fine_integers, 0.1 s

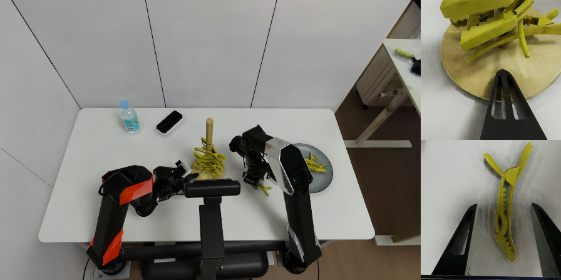R 255 -206 19, -21 -28 -94, -81 59 0, 45. L 285 37 15, 54 -76 -37, -82 -57 -2, 0. Camera -151 5 953, 54 -2 -84, -1 -100 2
25506,-20591,1939,12760,-25076,2257,4523,28483,3654,1527,19904,-10503,13638,0

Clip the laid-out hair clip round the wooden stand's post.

25419,-20737,4542,15254,-24136,1035,4616,27900,4296,-489,20549,-10679,12814,0
